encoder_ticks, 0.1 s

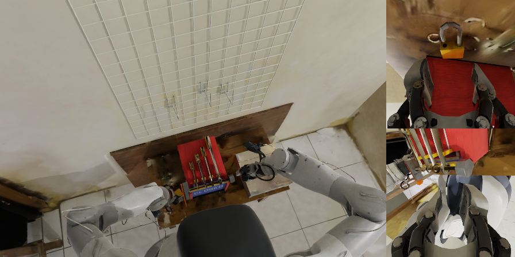R joints 7 -35 -41 -99 54 11 38, 381 -152 253, 2 59 -80, -5 -80 -60, 26. L joints 52 -53 3 -83 -140 -3 28, 339 136 52, 23 -32 -92, 82 58 0, 62. Camera 54 43 1481, 41 1 -91, 0 -100 -1
2133,1654,1581,925,2662,2173,2478,26,2642,1449,2078,1101,453,2015,2362,62

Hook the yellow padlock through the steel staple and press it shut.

2133,1654,1581,925,2662,2173,2478,25,2647,1440,2072,1113,442,2008,2366,62
